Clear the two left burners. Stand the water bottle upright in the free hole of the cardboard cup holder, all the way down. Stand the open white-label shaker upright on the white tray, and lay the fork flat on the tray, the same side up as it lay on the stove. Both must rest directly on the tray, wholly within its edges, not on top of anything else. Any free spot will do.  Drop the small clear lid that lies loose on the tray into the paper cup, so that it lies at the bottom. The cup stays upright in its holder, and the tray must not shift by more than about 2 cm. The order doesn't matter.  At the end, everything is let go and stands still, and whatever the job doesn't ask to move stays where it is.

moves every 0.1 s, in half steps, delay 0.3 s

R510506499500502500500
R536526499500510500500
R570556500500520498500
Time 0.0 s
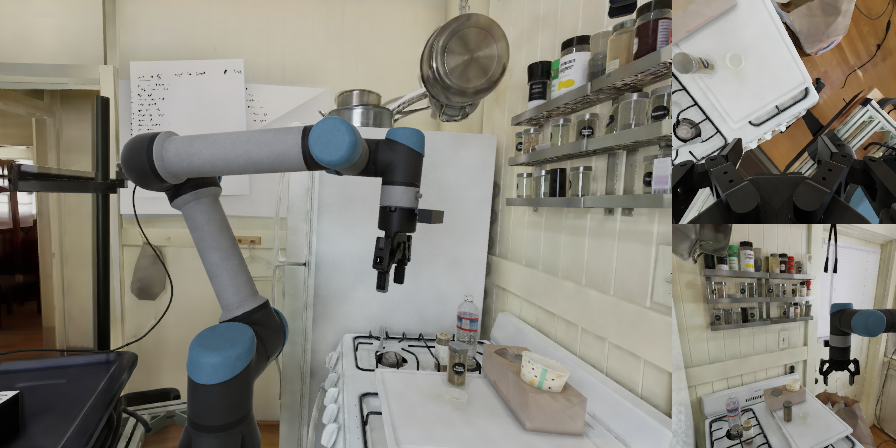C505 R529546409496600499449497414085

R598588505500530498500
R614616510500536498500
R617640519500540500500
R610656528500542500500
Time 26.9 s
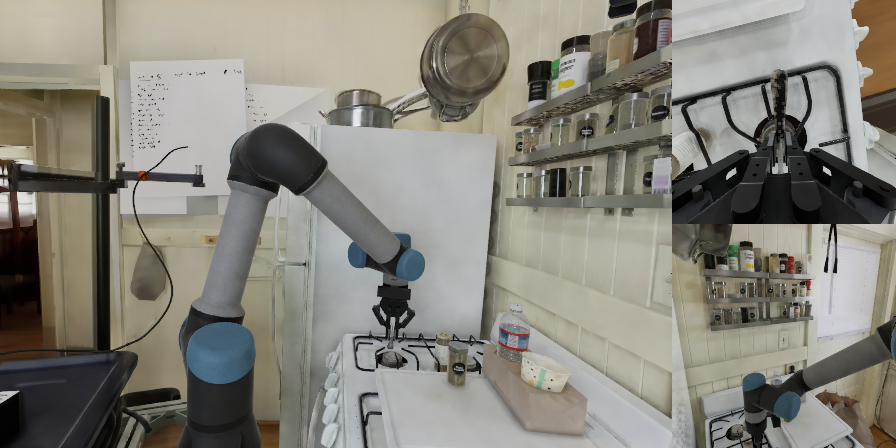C505 R549603482500600500403500525010

R479486287500530502490
R469494336500524502490
R473500399500516502490
R484502456500506500490
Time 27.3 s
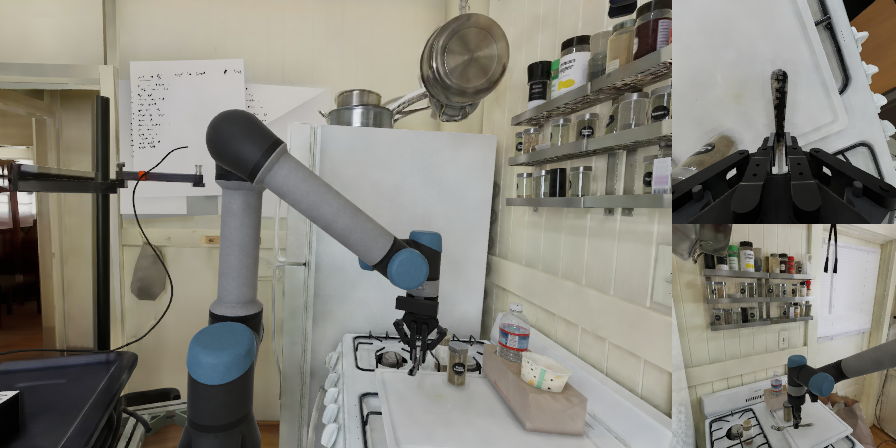C505 R554597436501600500410500543010

R493504491
R496504500
R496504500
R496504500
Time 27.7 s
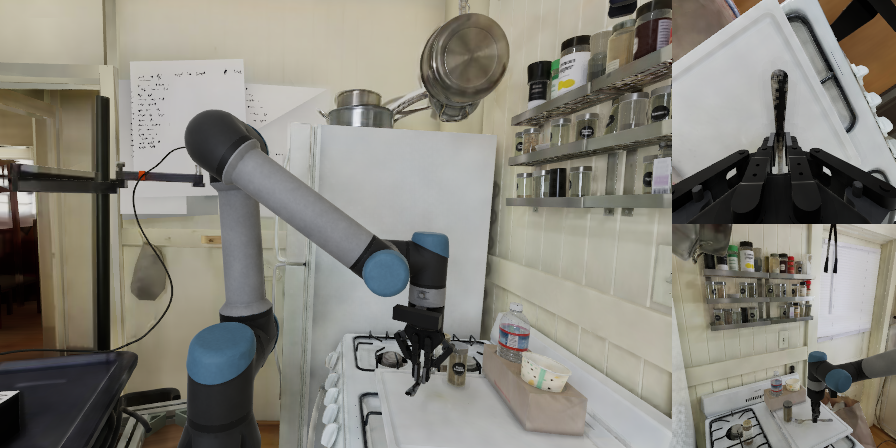C505 R551596419500600500414500552010

R496504502
hold
hold
hold
hold
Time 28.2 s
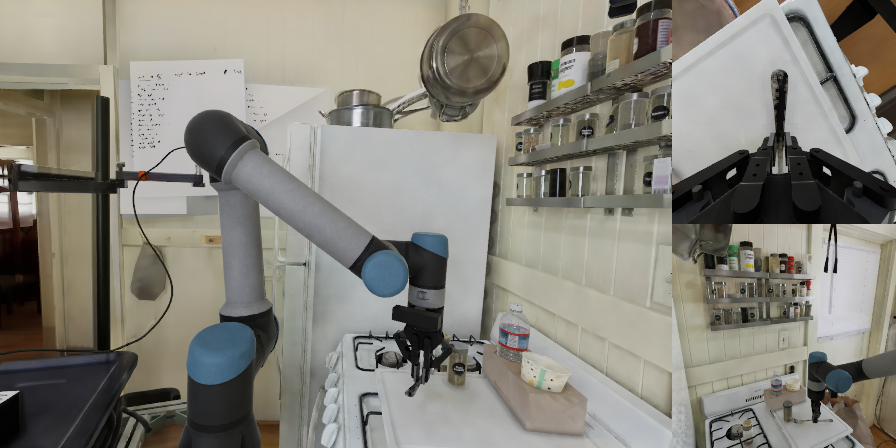C505 R550596419500600500414500551010

R500508500
R500516500
R500520500
R500518500
R500516500
R500516500
R500516500
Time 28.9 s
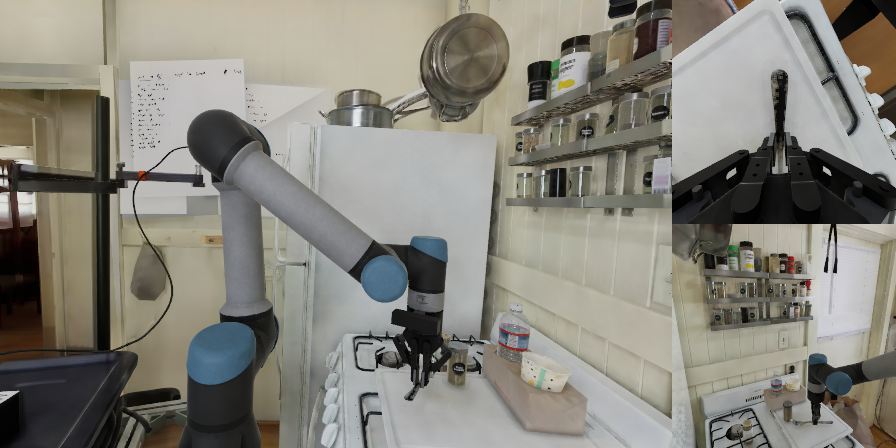C505 R550599419500600500414500551010

R500514500
R498512500
R498512500
R500510500
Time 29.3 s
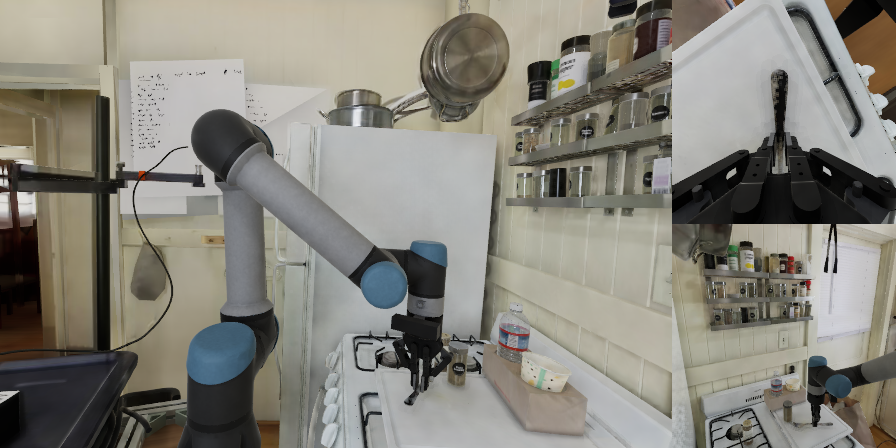C505 R550601419500600500414500551010

R500508500
R500508500
R500508500
R500506500
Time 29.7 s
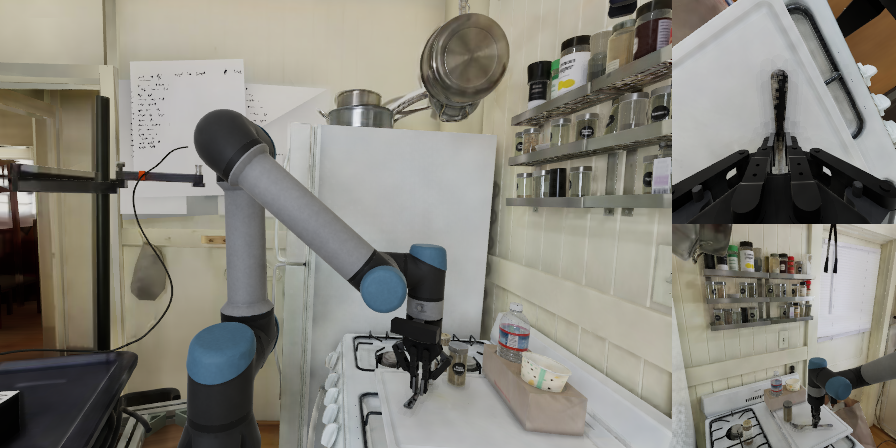C505 R550603419500600500414500551010

R500504500500500500520
R500502500500500500520
R500500500500500502520
R500500500500500502510
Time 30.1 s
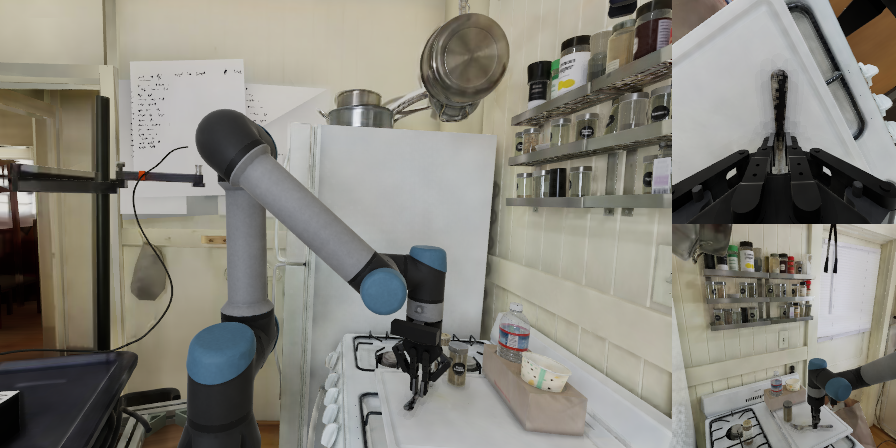C505 R550604419500600500414500551010

R500490500500500500534
R502482500500500500534
R500484500500500500533
R502492500500500500520
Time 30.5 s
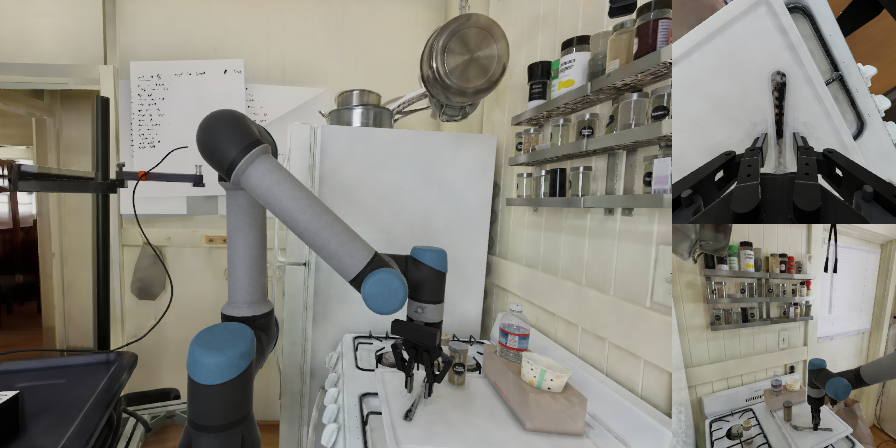C505 R550604419500600500414500551030

R502496500500500498508
R502496500
hold
hold
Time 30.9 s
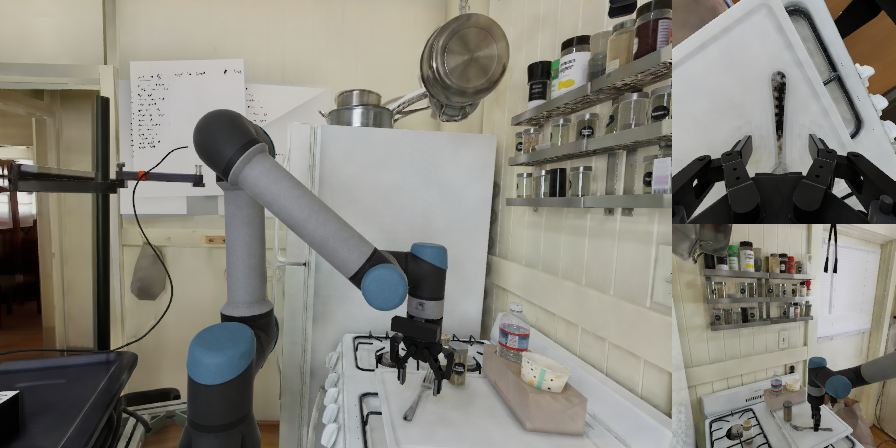C505 R550602419500600500414500551064

hold
R508472525
R518414586
R517360642500502500500
R505364637
R497426574
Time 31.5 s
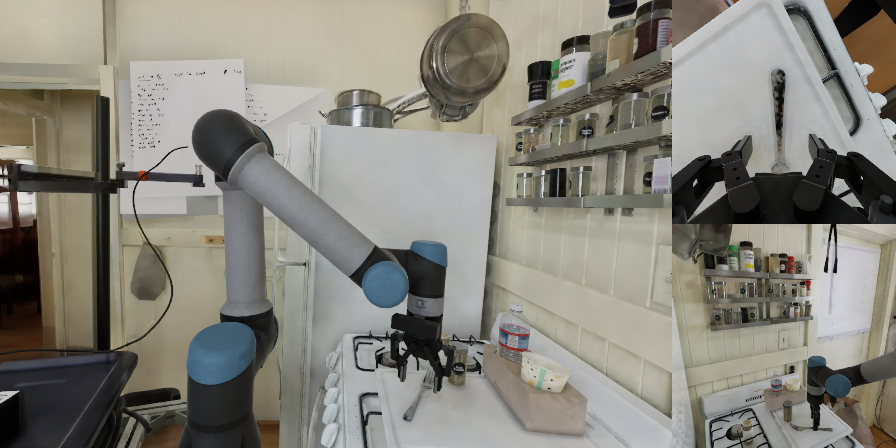C505 R551599422500600500414500551064

R498478520
hold
hold
hold
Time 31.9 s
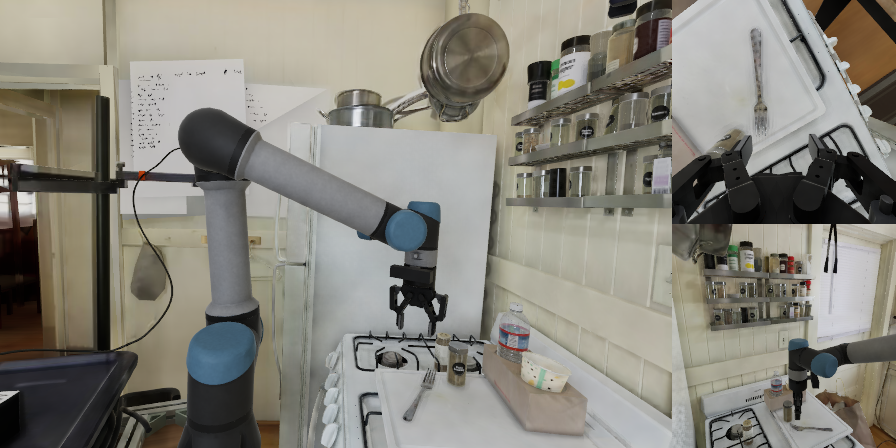C505 R552580441500600500415500552064

R513500509
R543502536
R583510576500502500500
R612524615
R625544646500504500500
R620560664
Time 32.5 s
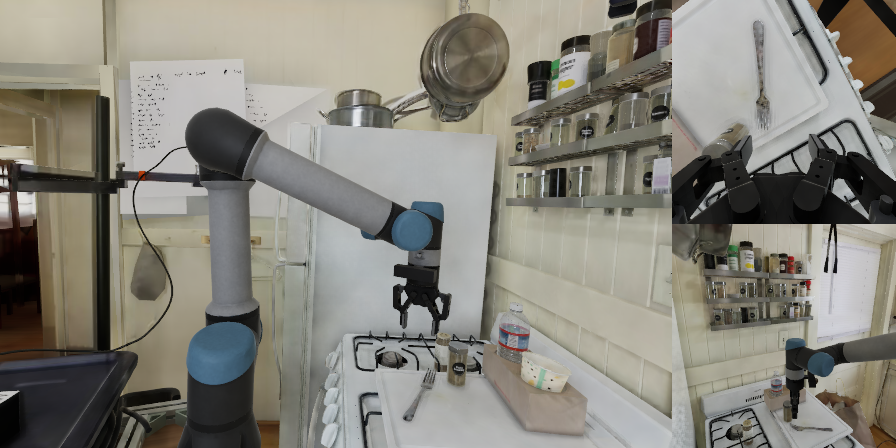C505 R557580445500600500415500552064

R601574664500504500500
R573572641
R544554594
R518528544
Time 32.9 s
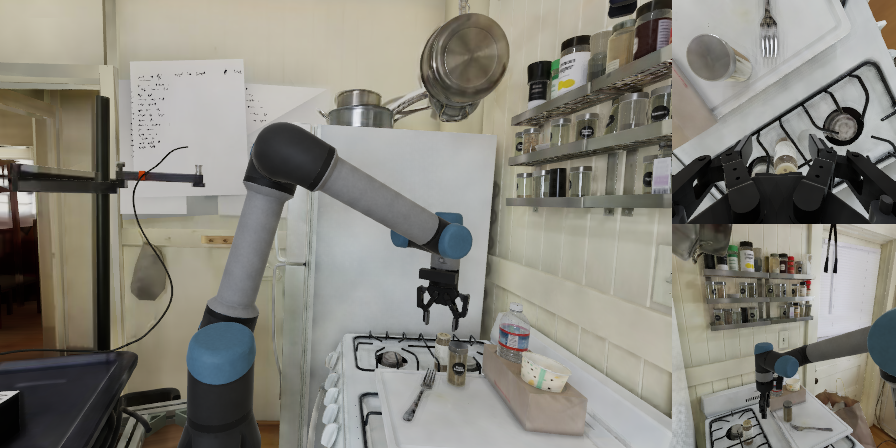C505 R578588471500600500416500554064

R505510512
R500504504
R500504502
R500504502
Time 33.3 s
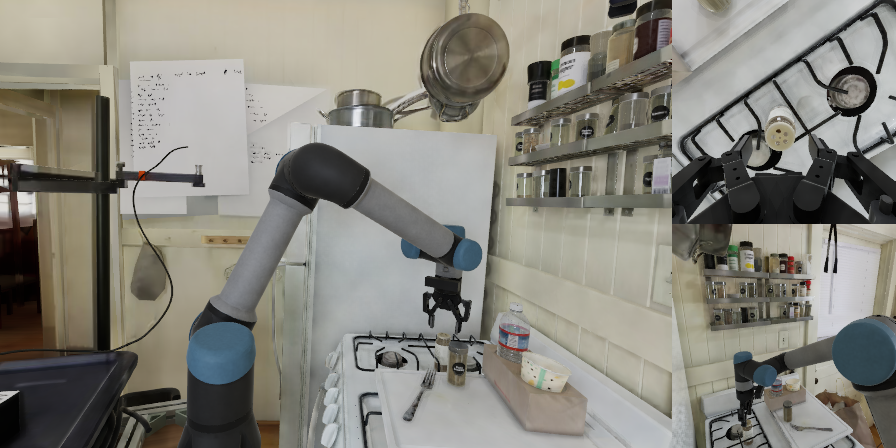C505 R586596486500600500416500555064

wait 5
R500512500500500500494
R502524500500500500494
R502532500500500500494
R500534500
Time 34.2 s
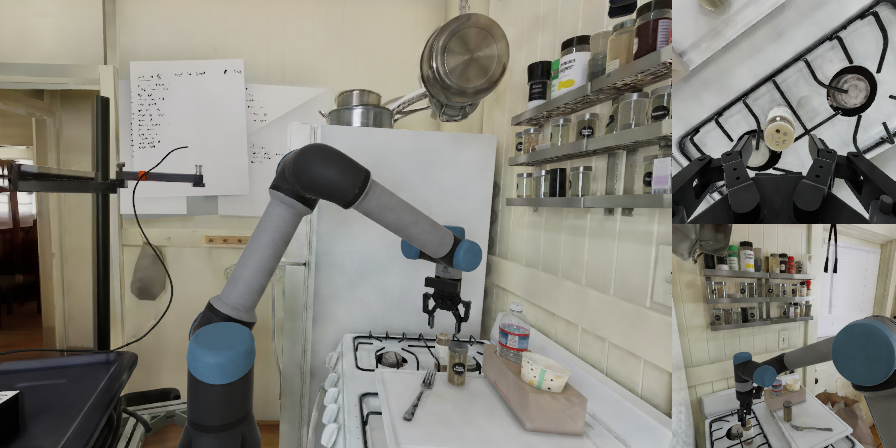C505 R586596486500600500416500555064

R498536500
R498536500
R496528498
R496518498
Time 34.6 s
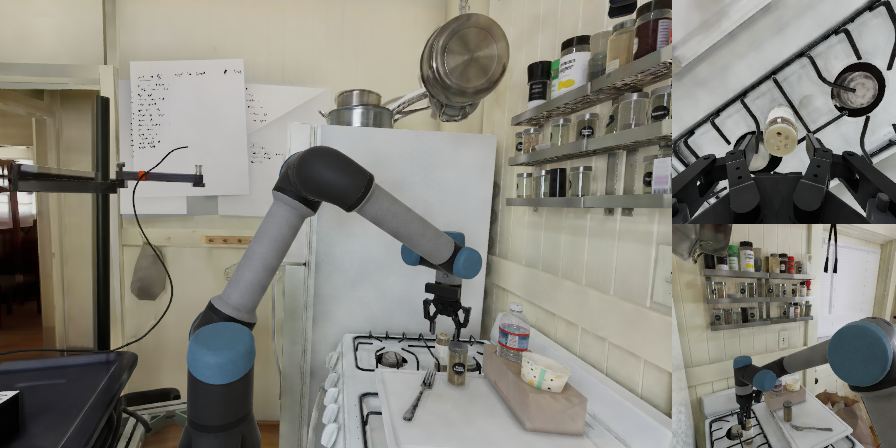C505 R586601487501600501416500555058

R496510498498500502490
R496506498498500502490
R496502498500500502488
hold
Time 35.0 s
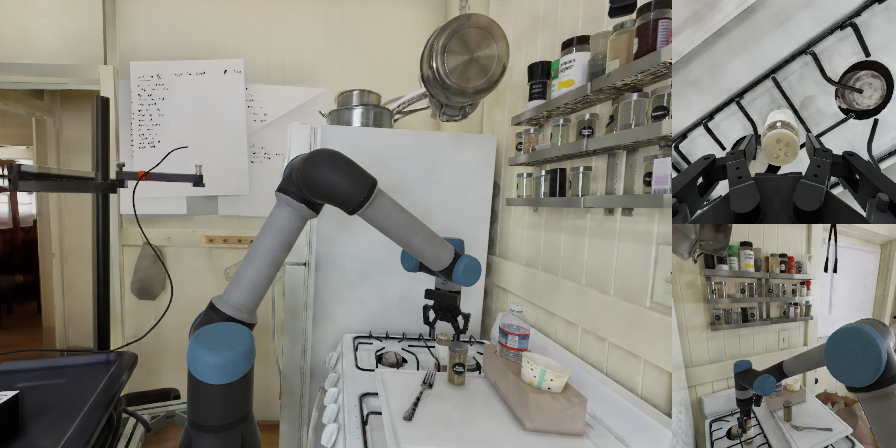C505 R586605487501600500416500555057

R498500498500500500494
hold
R498498498500500500460
R498498500500500500460
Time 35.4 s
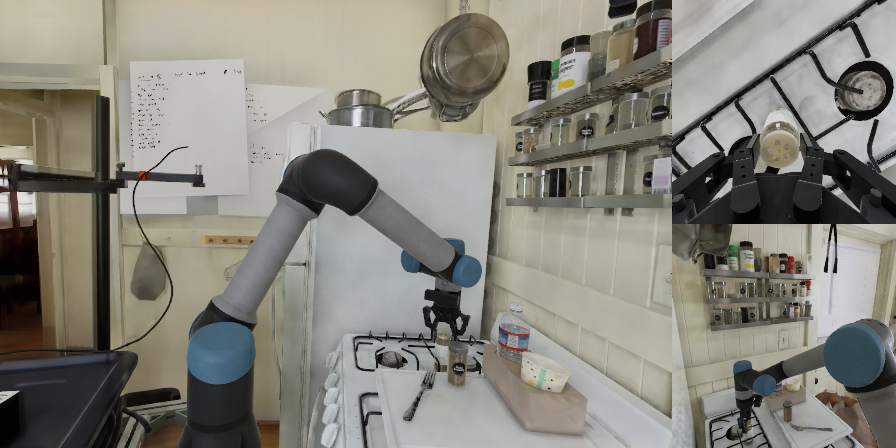C505 R586606487500600500416500555045

R498486500500500500460
R500474500500500500460
R500464500
R502462500
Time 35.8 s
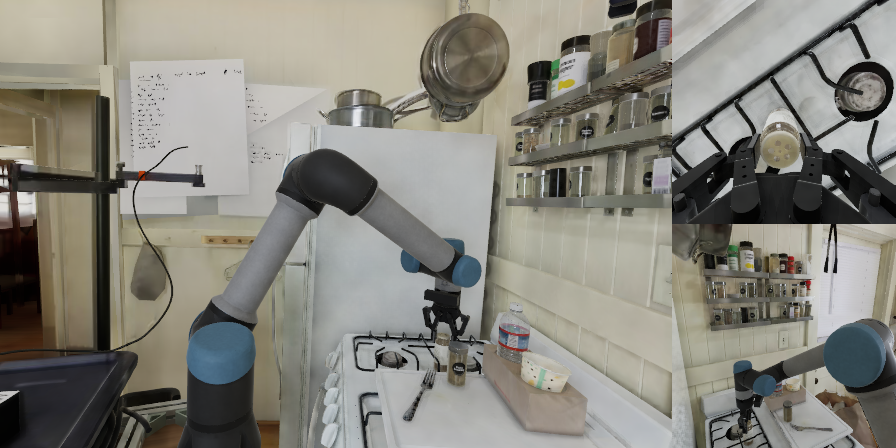C505 R586606486500600500416500555043

R504460500
R504468502
R506468503
R504466500
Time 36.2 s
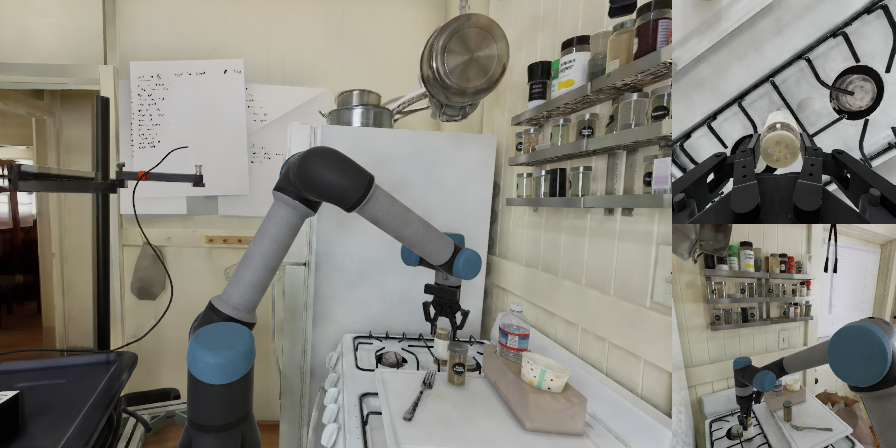C505 R585601486499600500416499555043

R504460500
R504460500
R506458503
R506468503
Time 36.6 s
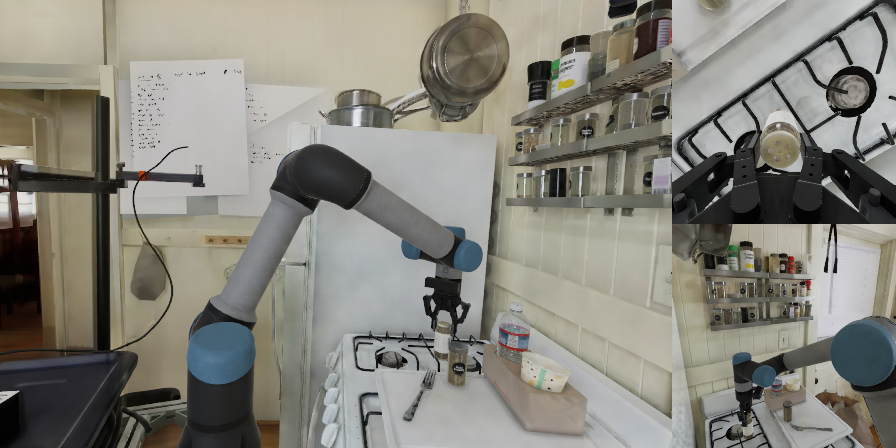C505 R585596486499600500416499555043

R504480500
R504490500
R504492500
R504492500
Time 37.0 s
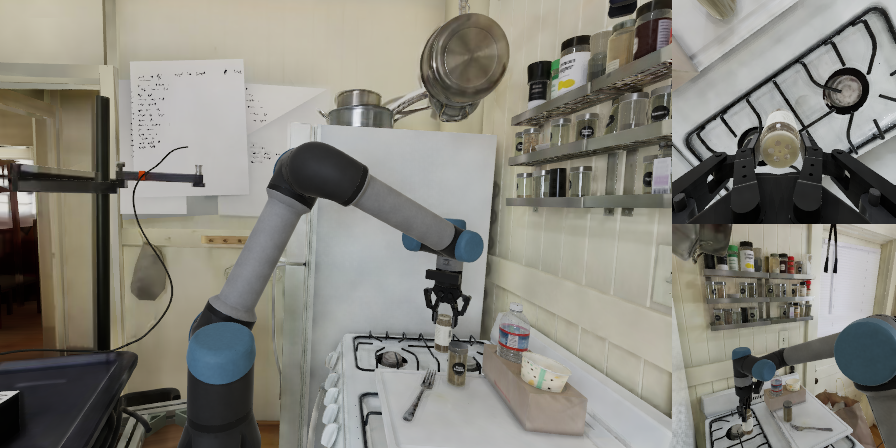C505 R586591486499600500416499555043

R502494500
R502496500
hold
hold
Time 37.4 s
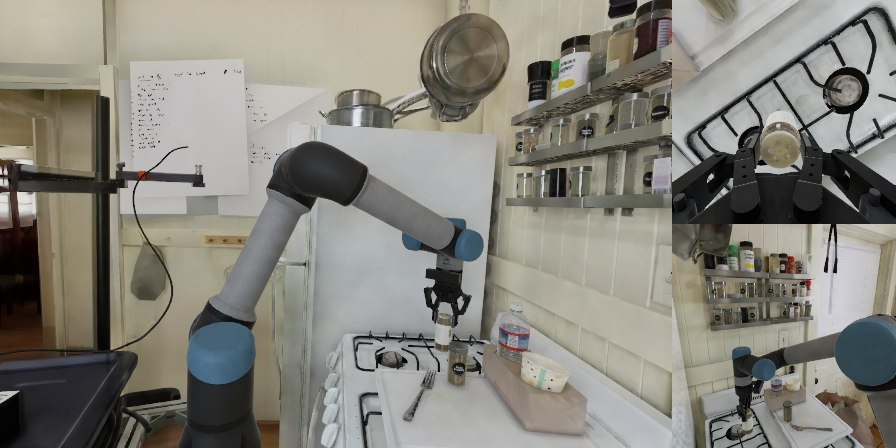C505 R586590486499600500416500555043

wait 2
R495492488
R477476450
R449460399
R417450356
R388454337
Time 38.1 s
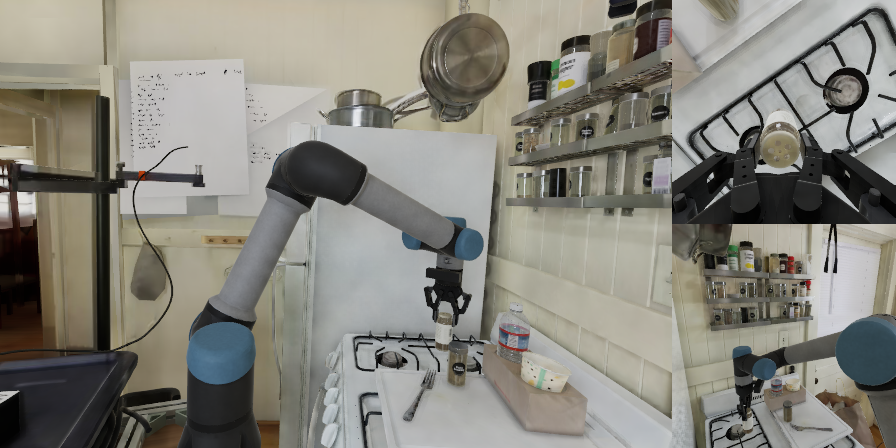C505 R585589485500600500416500555043

R368464337
R359484352
R365500377
R386512409
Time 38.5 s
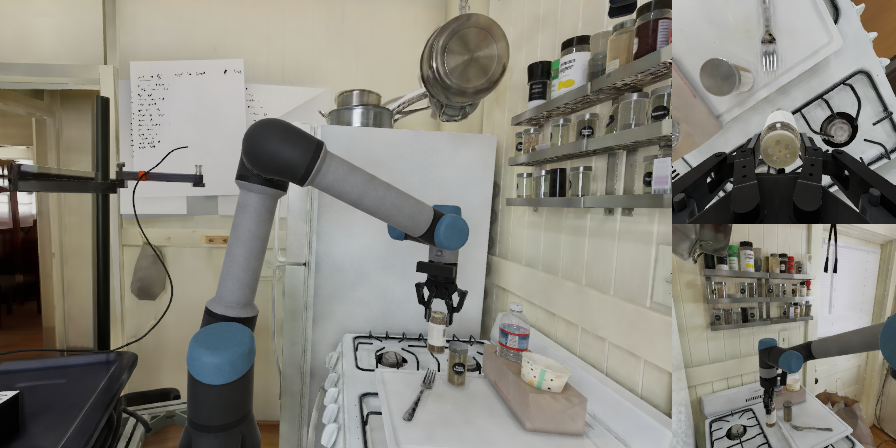C505 R570580460500600500416500555043

R425512445
R464508477
R488506495
R496506500
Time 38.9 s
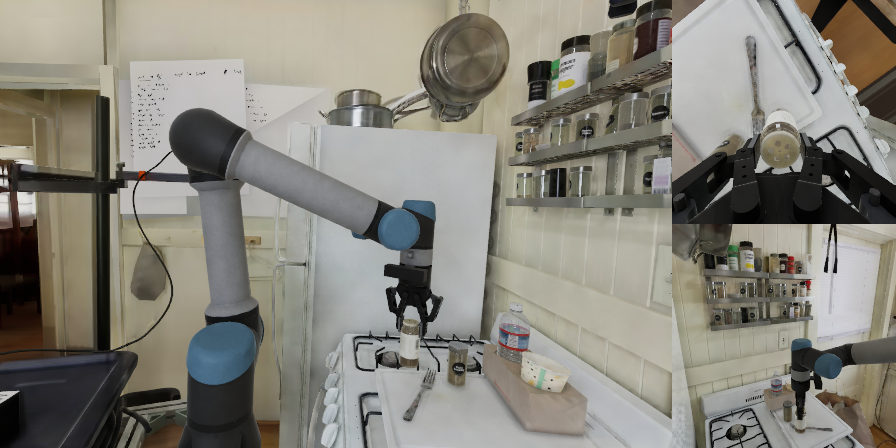C505 R547580439500600500416500555043

R496506500
R496506500
R496506500
R498504500
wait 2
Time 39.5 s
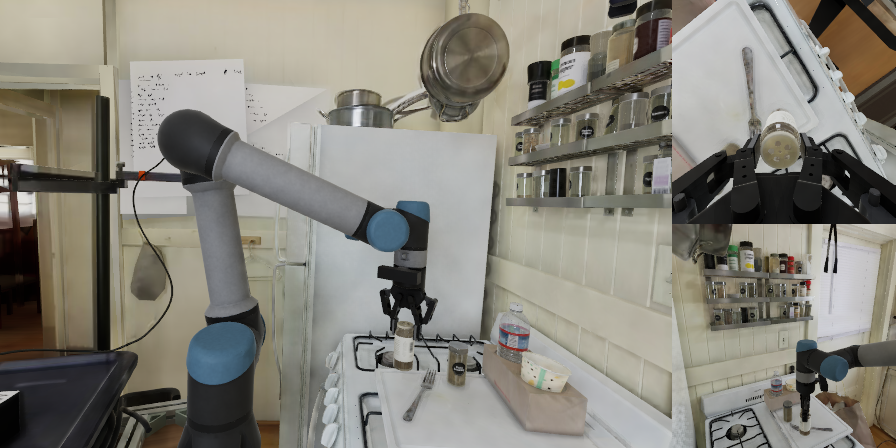C505 R545580437500600500416500555043

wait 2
R500514500
R500524500
R500530500
R500526500
R500524500
R500518500
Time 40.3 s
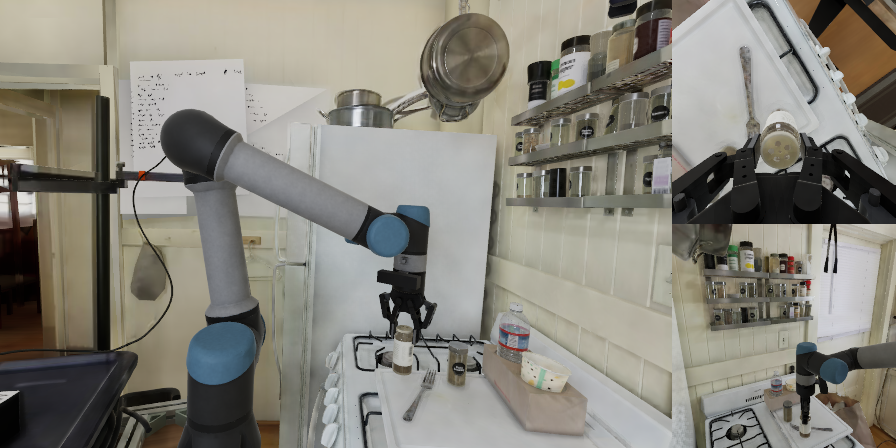C505 R545583437500600500416500555043

R502512500
R502508500
R502504500500500500520
R500502500500500500520
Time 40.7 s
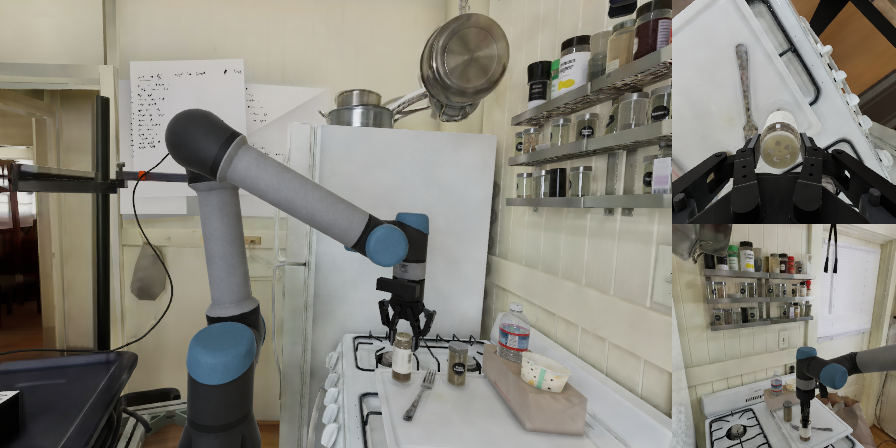C505 R544587437500600500416500555043

R500500500500500500520
R502498500500500498514
R502486500500500498524
R502474500500500500522
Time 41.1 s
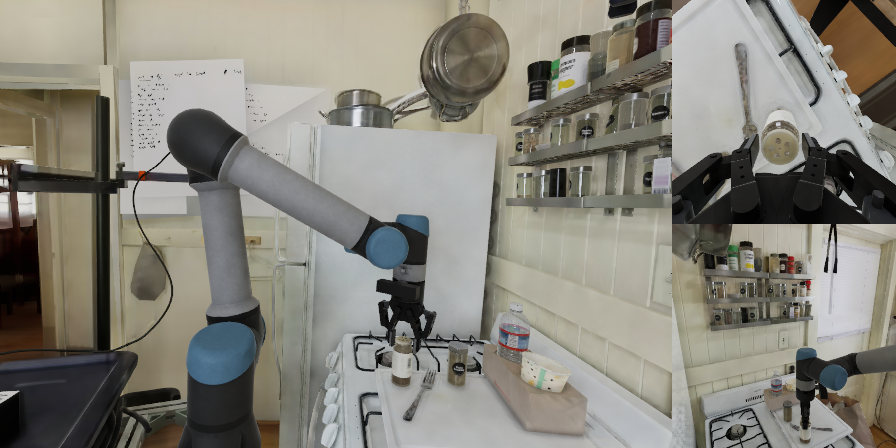C505 R544588437499600500416499555055

R500466500500500500522
R502464500500500500510
R502462500
R502474500
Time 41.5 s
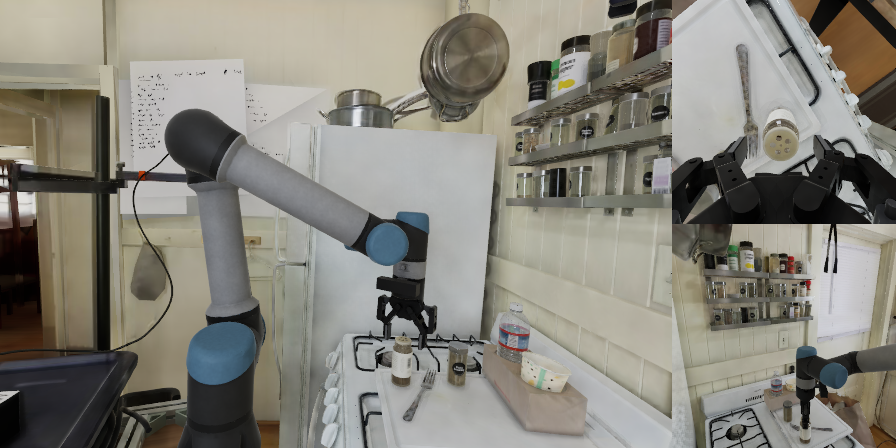C505 R544586437499600500416499555080

R502486500
R502494500
R502494500
R502494500
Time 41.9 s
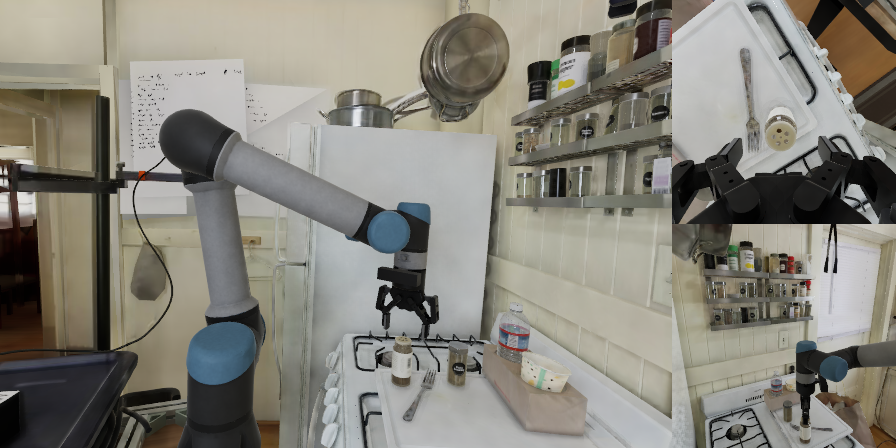C505 R544581437499600500416499555085

R502496500
hold
hold
R499482492
R488440473
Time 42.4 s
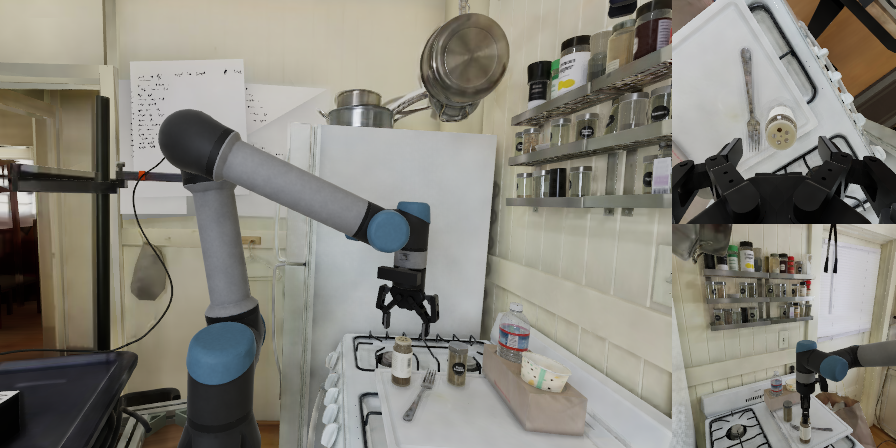C505 R545580437499600500416499555085

R473392449
R454362437
R445368441
R454406460
R478458482
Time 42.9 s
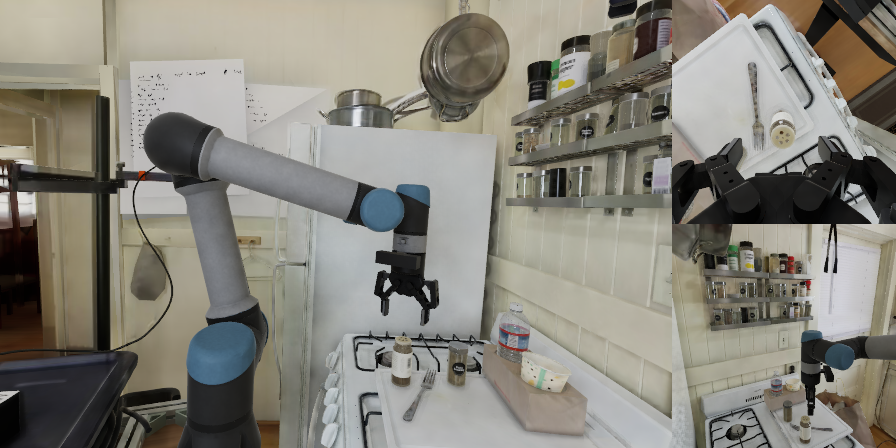C505 R541568431499600500416499555085

R494490495
hold
hold
hold
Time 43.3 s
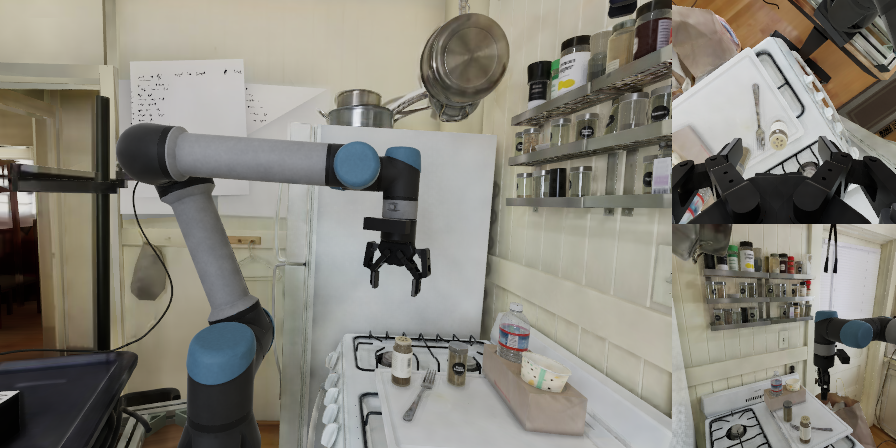C505 R534553425500600500416500555085

hold
hold
hold
hold
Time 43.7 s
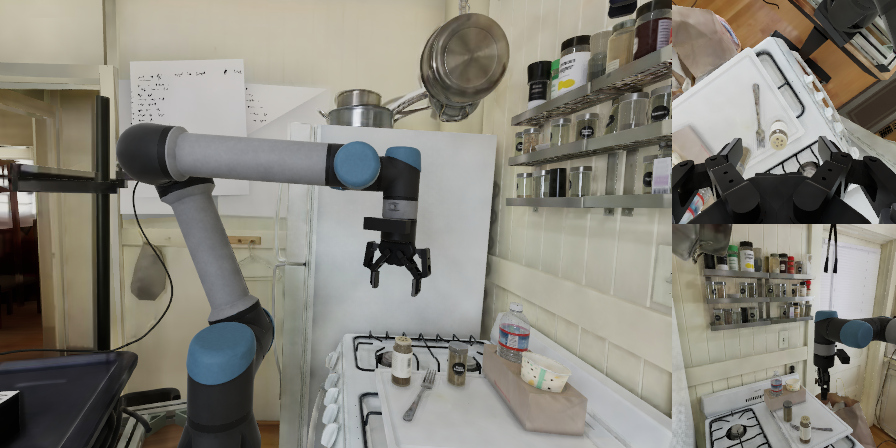C505 R534553425500600500416500555085

hold
hold
hold
hold
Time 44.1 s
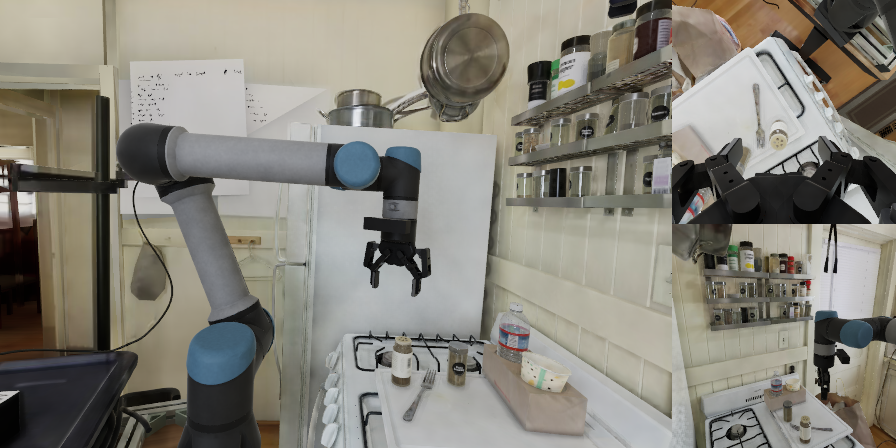C505 R534553425500600500416500555085

hold
hold
hold
hold
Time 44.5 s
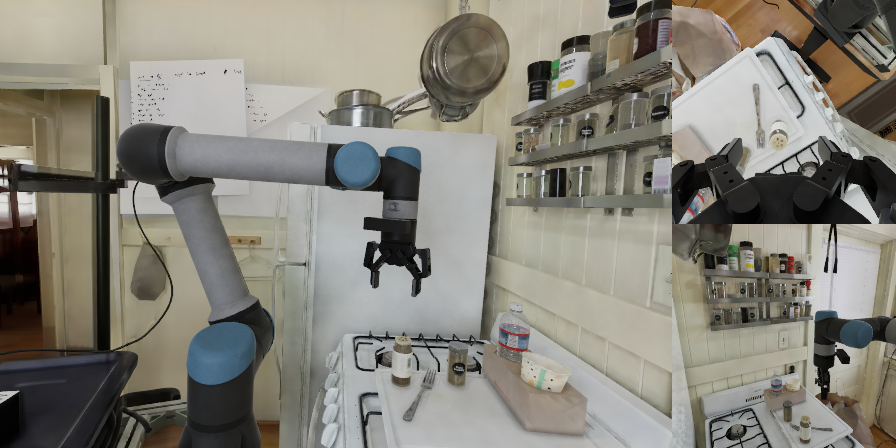C505 R534553425500600500416500555085

done
